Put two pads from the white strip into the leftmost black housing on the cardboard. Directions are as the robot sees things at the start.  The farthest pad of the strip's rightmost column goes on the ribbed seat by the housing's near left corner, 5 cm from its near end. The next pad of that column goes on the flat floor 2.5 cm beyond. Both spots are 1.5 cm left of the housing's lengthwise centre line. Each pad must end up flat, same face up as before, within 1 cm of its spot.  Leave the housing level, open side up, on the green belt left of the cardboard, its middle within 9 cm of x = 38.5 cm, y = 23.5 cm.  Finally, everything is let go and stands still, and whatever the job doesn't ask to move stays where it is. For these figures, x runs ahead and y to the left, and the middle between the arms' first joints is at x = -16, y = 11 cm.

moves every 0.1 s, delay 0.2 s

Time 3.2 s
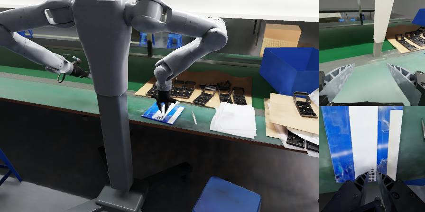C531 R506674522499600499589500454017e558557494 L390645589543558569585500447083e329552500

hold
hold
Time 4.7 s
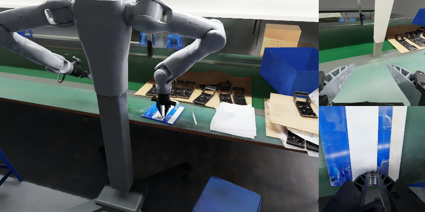C531 R506677521500600500589500455016e557559496 L390645589543558569585500447083e329552500

R500500500500500500495
R500500500500500500495
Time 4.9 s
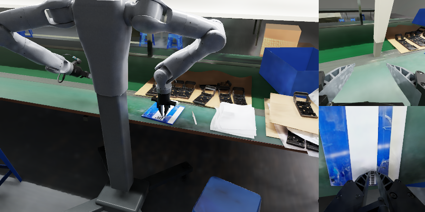C531 R506677521500600500589500455013e557559496 L390645589543558569585500447083e329552500

R500500500500500500495
R500500500500500500495
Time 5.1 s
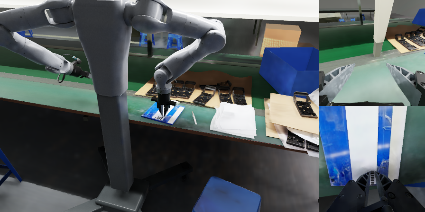C531 R506677521500600500589500455009e557559496 L390645589543558569585500447083e329552500

R500500500500500500495
R500500500500500500495
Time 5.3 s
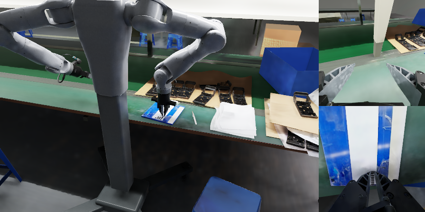C531 R506677521500600500589500455008e557559496 L390645589543558569585500447083e329552500

R500500500500500500509
hold
hold
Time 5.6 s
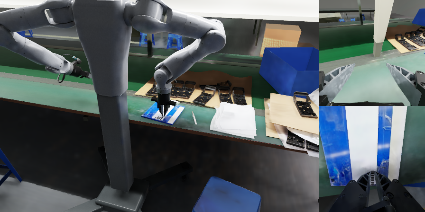C531 R506677521500600500589500455008e557559496 L390645589543558569585500447083e329552500

hold
R500498500
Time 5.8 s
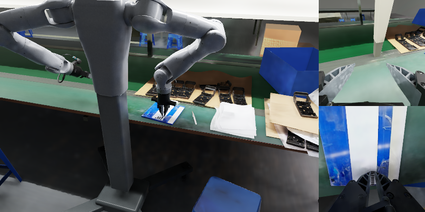C531 R506677521500600500589500455008e557559496 L390645589543558569585500447083e329552500

R500497500
R500492500
R501488501
R501488502
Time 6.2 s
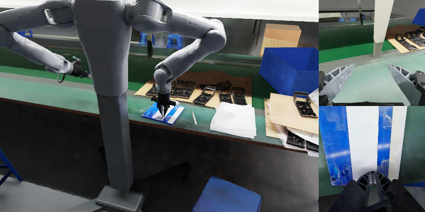C531 R506677521500600500589500455008e558559495 L390645589543558569585500447083e329552500

R501490502
R501494502
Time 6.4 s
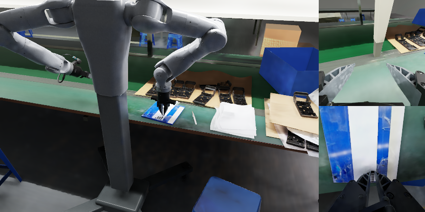C531 R506675521500600500589500455008e558558494 L390645589543558569585500447083e329552500

R501497502
R501499502
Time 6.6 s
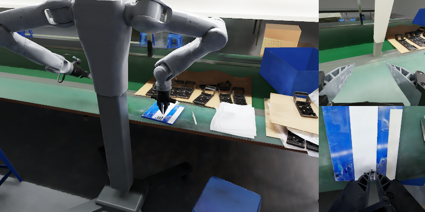C531 R506673521500600500589500455008e558557494 L390645589543558569585500447083e329552500

R501499502
hold
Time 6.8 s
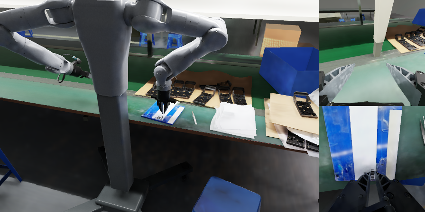C531 R506673521500600500589500455008e558557493 L390645589543558569585500447083e329552500

hold
hold
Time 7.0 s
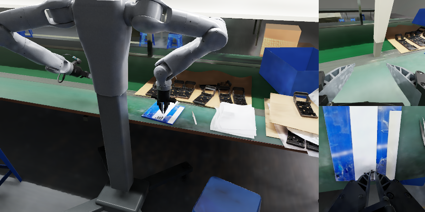C531 R506673521500600500589500455008e558557493 L390645589543558569585500447083e329552500

hold
R499496502
R499492504
R495490517
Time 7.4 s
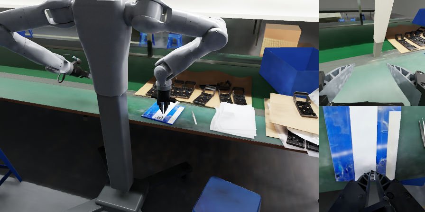C531 R506673521500600500589500455008e558557493 L390645589543558569585500447083e329552500

R493490529
R487493546501498501500
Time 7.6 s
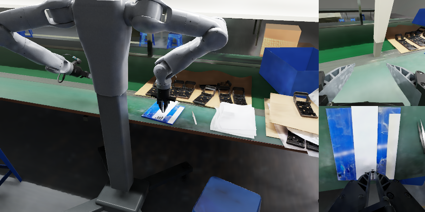C531 R506671522501600499589499454008e558556494 L390645589543558569585500447083e329552500

R486496555501497500500
R483498564502496500500
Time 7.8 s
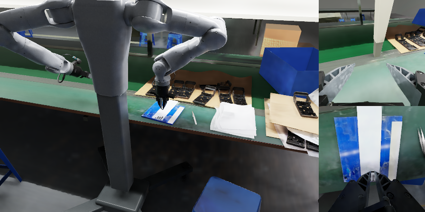C531 R505669526500600499589499454008e558556496 L390645589543558569585500447083e329552500

R481499567502495500500
R481500568502495500500
